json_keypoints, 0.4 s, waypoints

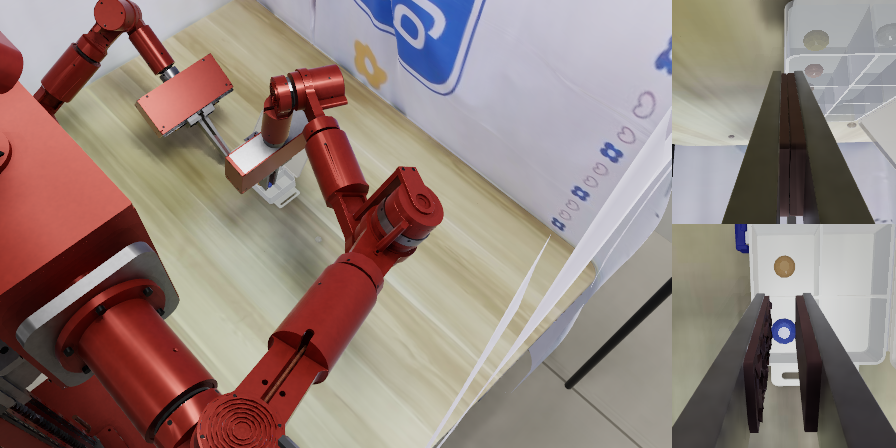R 367 49 42, 1 24 -97, 100 0 1, 10. L 353 149 37, 1 -80 -60, 100 0 2, 0. Camera -7 -528 1024, 35 37 -86, 73 -69 0
{"right": {"points": [366.0, 20.1, 158.4, 352.3, 49.2, 41.9, 381.9, 49.0, 42.1]}, "left": {"points": [351.2, 245.0, 108.9, 362.7, 149.2, 36.9, 342.7, 149.2, 36.4]}}

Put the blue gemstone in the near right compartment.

{"right": {"points": [366.8, 19.3, 156.2, 344.8, 49.1, 39.9, 389.5, 48.9, 40.0]}, "left": {"points": [350.7, 246.3, 107.3, 361.6, 151.9, 33.3, 341.6, 151.9, 33.0]}}
